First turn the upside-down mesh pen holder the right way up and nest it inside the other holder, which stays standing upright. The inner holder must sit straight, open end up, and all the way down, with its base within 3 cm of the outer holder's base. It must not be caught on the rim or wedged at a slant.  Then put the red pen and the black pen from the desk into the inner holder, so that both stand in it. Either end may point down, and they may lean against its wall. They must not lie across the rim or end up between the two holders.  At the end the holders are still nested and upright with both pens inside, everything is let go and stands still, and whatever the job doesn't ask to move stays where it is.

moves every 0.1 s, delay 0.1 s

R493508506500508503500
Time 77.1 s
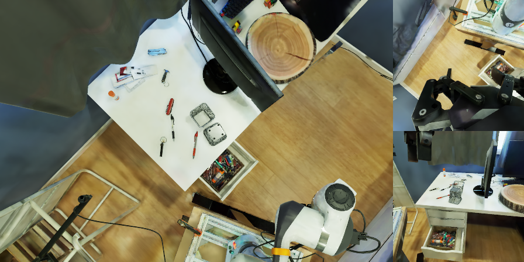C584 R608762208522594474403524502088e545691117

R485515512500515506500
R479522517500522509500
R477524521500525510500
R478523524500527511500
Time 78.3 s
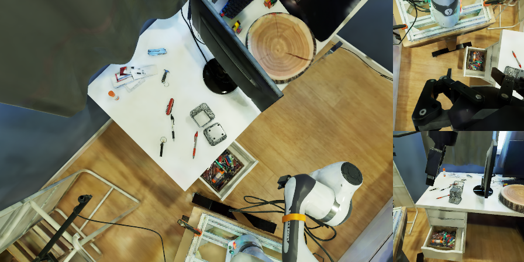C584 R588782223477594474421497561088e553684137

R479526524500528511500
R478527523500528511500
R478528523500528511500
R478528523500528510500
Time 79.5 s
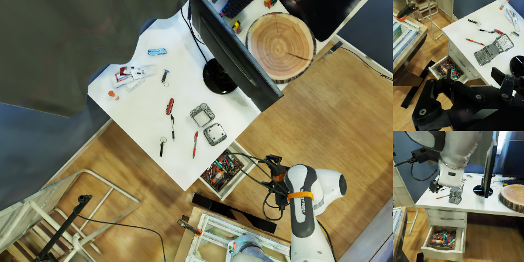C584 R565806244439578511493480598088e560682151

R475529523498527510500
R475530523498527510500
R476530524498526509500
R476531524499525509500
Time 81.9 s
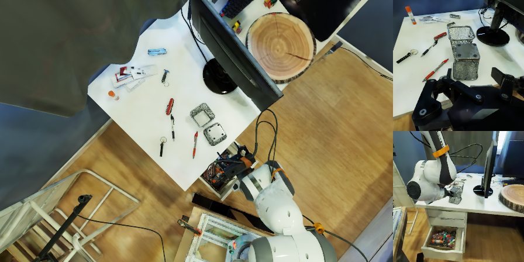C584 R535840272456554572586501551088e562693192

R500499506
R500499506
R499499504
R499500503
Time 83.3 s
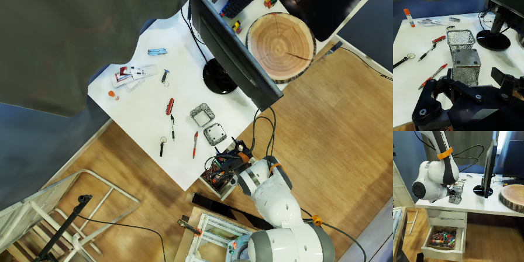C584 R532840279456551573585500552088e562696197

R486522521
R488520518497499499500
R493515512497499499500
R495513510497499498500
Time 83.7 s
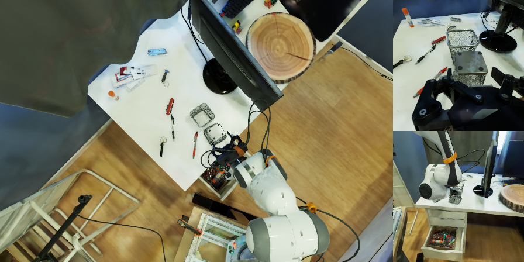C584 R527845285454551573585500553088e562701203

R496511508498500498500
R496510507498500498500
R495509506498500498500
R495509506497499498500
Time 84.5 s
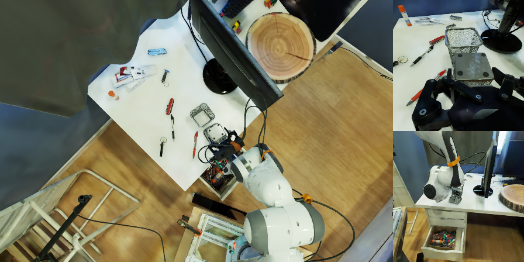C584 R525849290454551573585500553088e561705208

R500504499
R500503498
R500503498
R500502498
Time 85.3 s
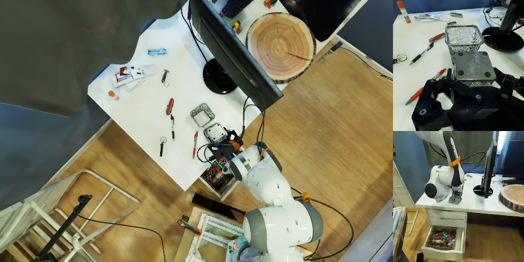C584 R524850290455553571584500554088e561706209

hold
hold
R501499500500501501460
R501499500500501501460
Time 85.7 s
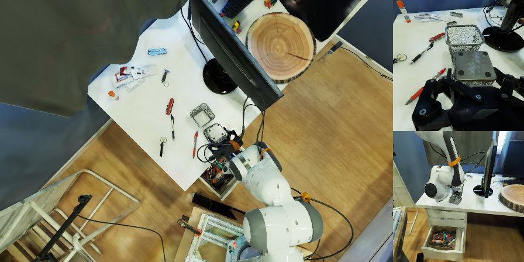C584 R524850290455554571584500554087e561706209

R501499500500501501460
R501499500500501501460
R501499500500501501460
R501499500500501501460
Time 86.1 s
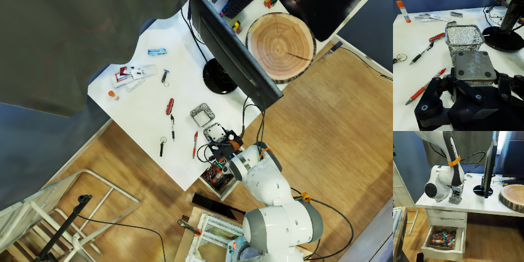C584 R524850290455554571584500554076e561706209

hold
hold
hold
hold
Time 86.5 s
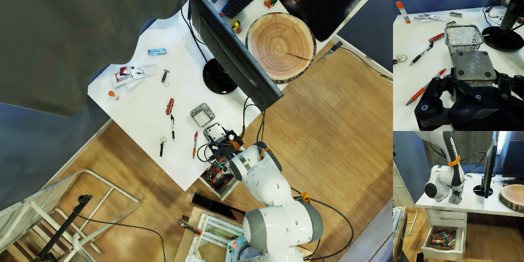C584 R524850290455554571585501553076e561706209

R499491497501492500490
R498482495501483500490
R498480494501476500490
R500479495501474500490
R500482496501473500490
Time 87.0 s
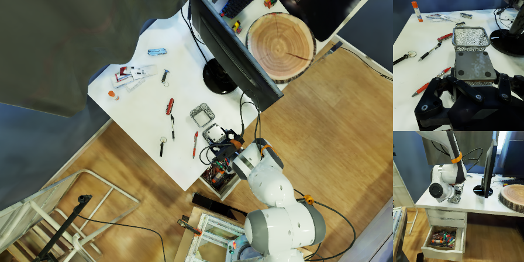C584 R523847288442553561573501568076e563705207

R498486496501472500490
R495490495501472500490
R494493495500472499490
R493494495498473495490
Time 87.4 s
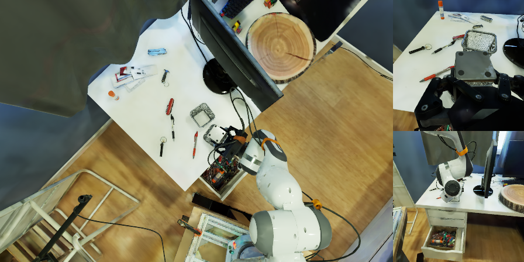C584 R523844287429554545554501584076e565704206

R493495496496475491490
R492494497496476487490
R492494497495478483490
R492494497496478481490
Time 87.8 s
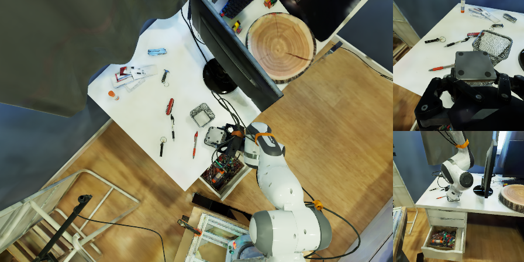C584 R522843284425562524532501595076e564703206

R493493497497479480490
R494494496499479480490
R496496495499479480490
R497497494500479479490
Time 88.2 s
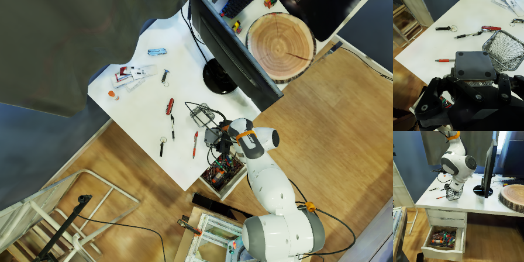C584 R519842283436576506511501599076e559702204

R498498494501479479490
R498498495503479480490
R498499494503479480490
R499500494504479480490
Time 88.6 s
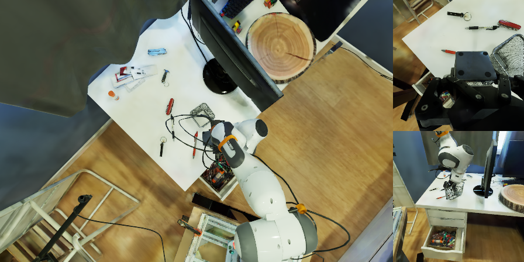C584 R517842280455589494488501599076e553700201

R500500494505479480490
R500501494507480480490
R500502493507482479490
R500504491508487477490
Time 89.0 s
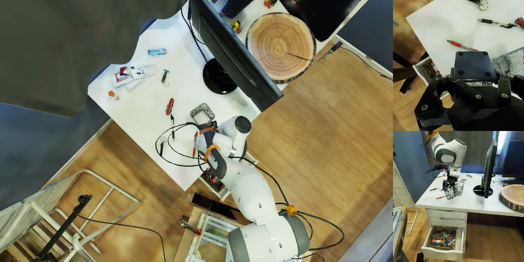C584 R517842279472596491472501596076e548699200

R500505489509491475490
R499506489511494474490
R499506489511496474490
R499508490511497474490
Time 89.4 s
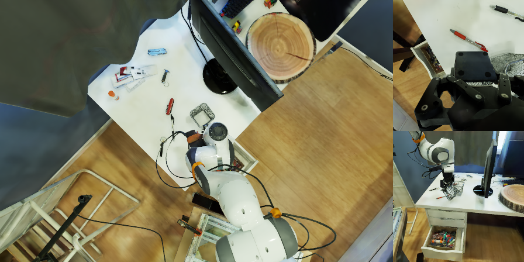C584 R516845277499600498465501594076e539699196

R500509492511497475490
R502515495511497474490
R503520498511497474490
R504524500510497474490
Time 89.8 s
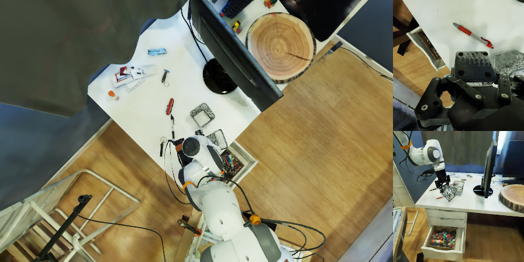C584 R514847273526596510465500594076e527701191

R505524502509497476490
R505521507508497478490
R506517510506497481490
R506513512505497483490
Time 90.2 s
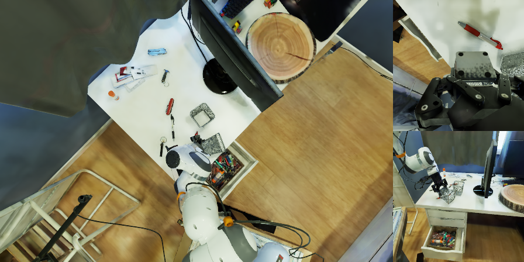C584 R514853270542589517465499594076e516706188

R506511512504497485490
R505509511504497486490
R505509510504497486490
R504508509503496487490
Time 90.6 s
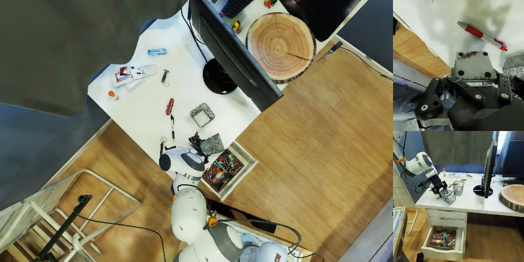C584 R515857271552583520465499594076e508712187

R504506509502496489490
R504503509501496492490
R504500509501496493490
R504498509500497494490
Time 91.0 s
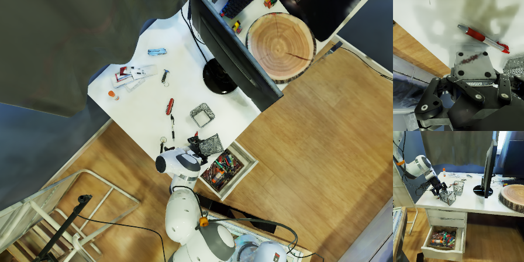C584 R515859271557579523465498594076e504716186

R504498507500497495490
R503498507499497495490
R503499505499497496490
R502500504499498497490
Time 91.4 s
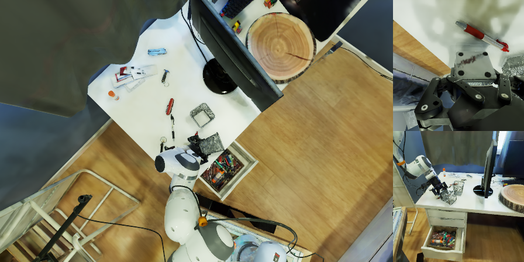C584 R516858272559577524464499593076e503717186

R501501502
hold
hold
hold
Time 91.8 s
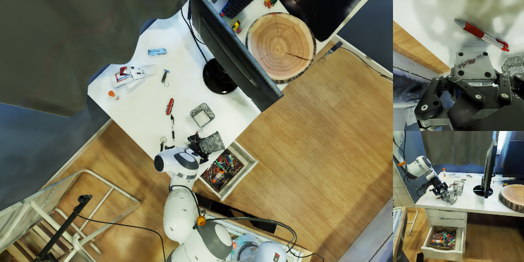C584 R516859273560576524463500593076e503717187

hold
hold
R500503499
R500506499
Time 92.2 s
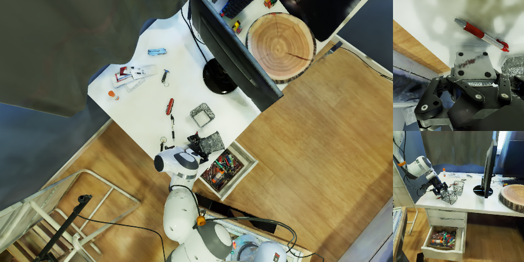C584 R516859273560576524462500593076e503718187

R500509499
R499510499
R499509499
R497507499
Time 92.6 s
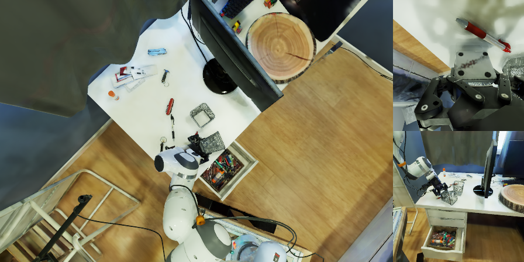C584 R517860273561576524462501593076e502718187

R497506499
R497505499
R497505499
R497505500
R498504500
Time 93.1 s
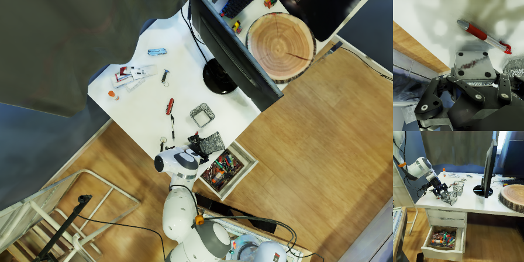C584 R516860273561576524462501592076e502719187

R498503500
R499502500
hold
hold
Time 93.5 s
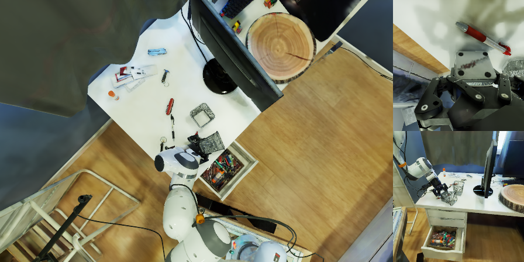C584 R516861273560576524462501593076e502719188

hold
hold
hold
hold
R500500500501500500514
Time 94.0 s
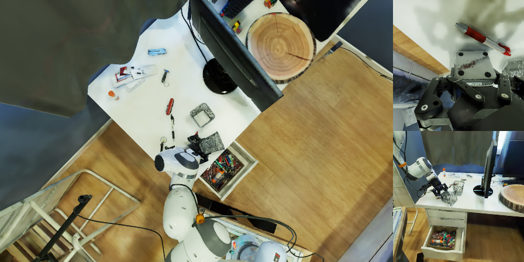C584 R516861273560577524462501593076e502719188

R500500500501500500512
R501500500500500500512
R501500500500499500507
hold
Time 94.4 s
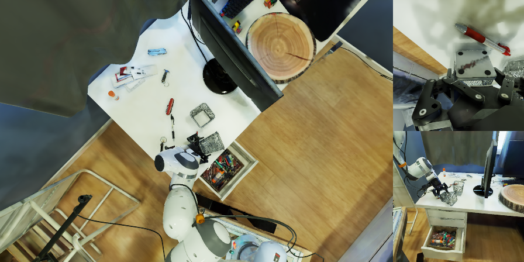C584 R516861273559577524463500593088e502719188

hold
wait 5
R498484497498500505500
R494468494497500510500
R499460493494501517500
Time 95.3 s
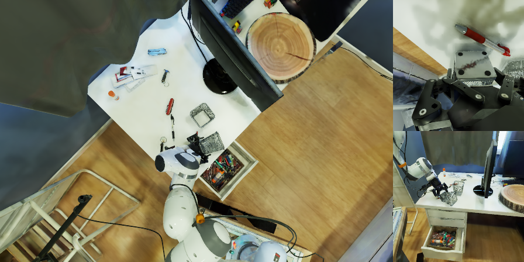C584 R515861273558578524462499593088e504718188

R507456491491501522500
R516459490489502526500
R521464488488502528500
R522470487488502529500
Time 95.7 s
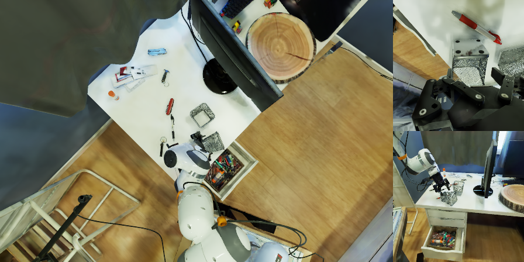C584 R518852274543588519464498593088e515707189

R520474487489501528500
R520478488490500528500
R519481490491500528500
R520484491491500527500
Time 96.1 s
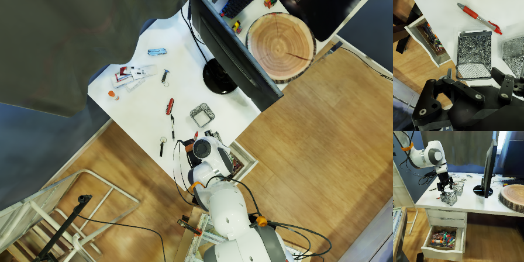C584 R526846273518598508467498594088e534698191

R521486493492500527500
R520490494492500526500
R519492493491499526500
R516495493491499527500
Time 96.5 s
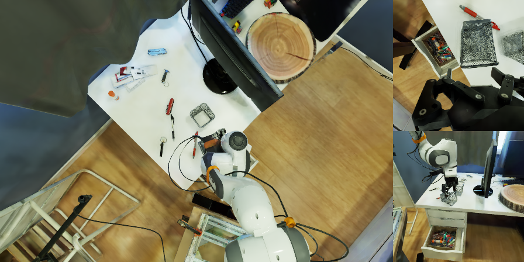C584 R535844272492600500470497595088e548695193

R511496497491499527500
R503495501494499521500
R499499503494499519500
R494502504494499519500
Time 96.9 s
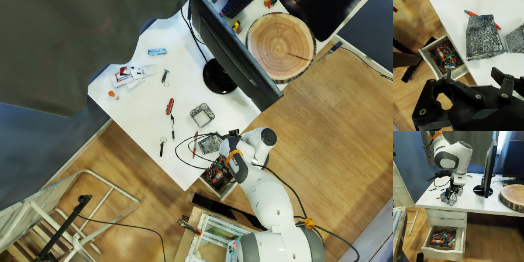C584 R543844270471596493471498596088e556695195

R493504504494499519500
R494504505495499515500
R494504506496500515500
R492504506496500515500
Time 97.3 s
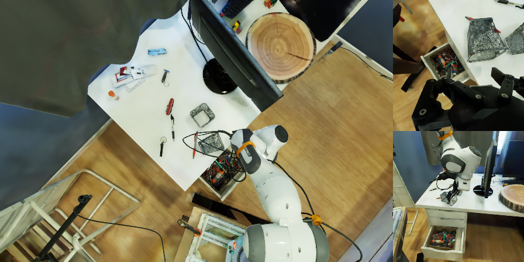C584 R545845269459591489472499596088e560697199

R492503506496500517500
R494504506496500517500
R493502507497500514500
R492500508498500510500
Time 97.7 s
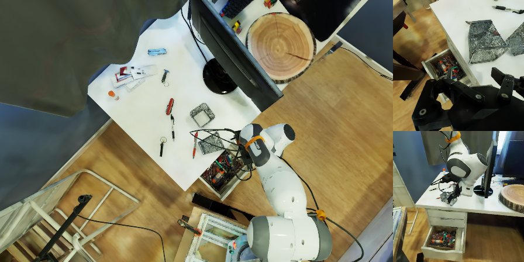C584 R547847269448584485472500596088e563701203

R488497508499500508500
R486495507500499506500
R486494507500499506500
R488494506500499506500
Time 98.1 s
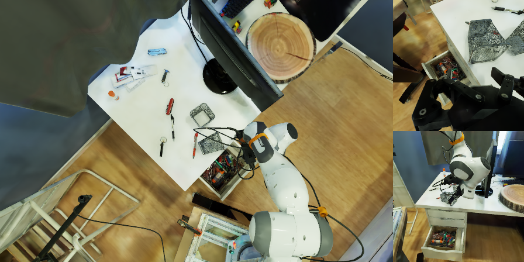C584 R546848269447583485472500596088e565702205

R492496505500500505500
R496498503500500503500
hold
hold
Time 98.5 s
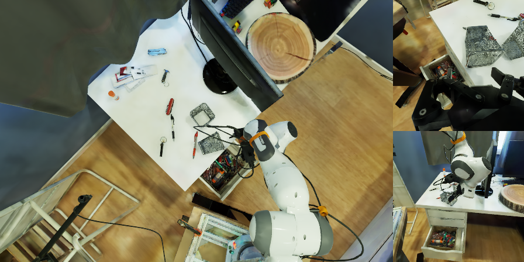C584 R544847271443581485472499596088e565703205

hold
hold
hold
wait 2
R493510498500500500460
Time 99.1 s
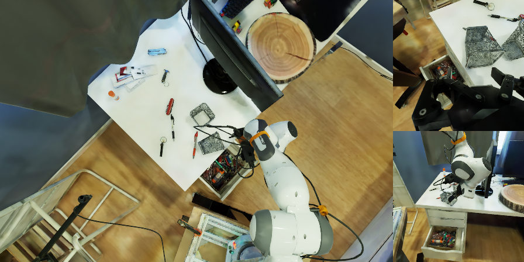C584 R543847271443580484472499596088e565703205

R487518497500500500460
R484524496500500499460
R485527497500500498462
R491522499501500498472
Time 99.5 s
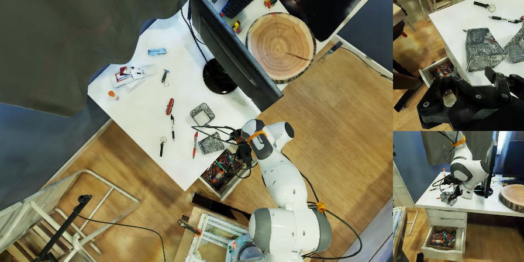C584 R539851269441579483472499596055e565705207

R493519500501500497482
R495515501502500497492
R496514502502500497500
R495513502
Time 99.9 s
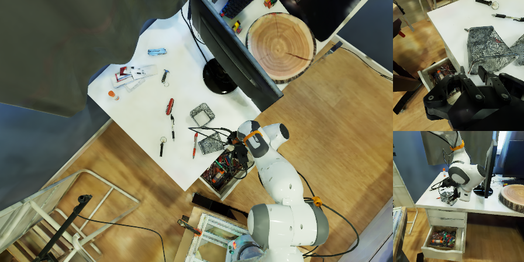C584 R537855268441579483472499596037e564707210

R496513501
R496513501
R496513501
R497512502
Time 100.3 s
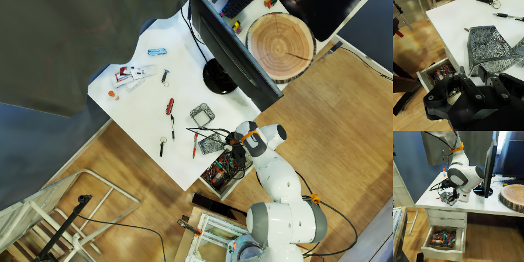C584 R535857268441579483472499596037e564708211

R499509502
R501507502
R501506503
R502505503
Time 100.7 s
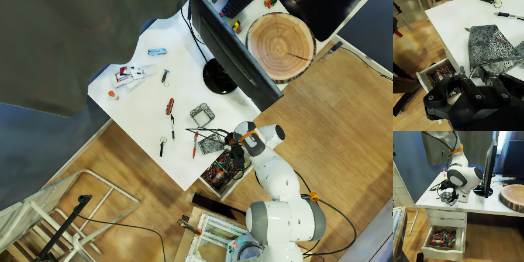C584 R534858268441579483472499596037e564709212

R502505503
R501504501
R501503500
R501502500
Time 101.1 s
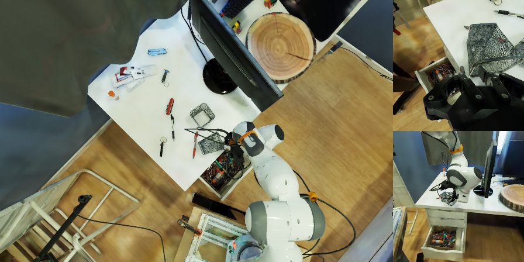C584 R534859269443580484472499596037e563709212

hold
hold
R502500499
hold
hold
